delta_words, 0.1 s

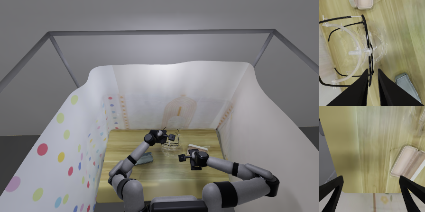R 240 1053 364, 1 100 1, -2 -1 100, 89. L 49 1068 531, 37 93 3, -27 14 -95, 15. Camera 1277, 0 77 64, 100 -1 0

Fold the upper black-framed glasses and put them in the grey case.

L right 4 down 8 away 5 tipaway 0 open 1
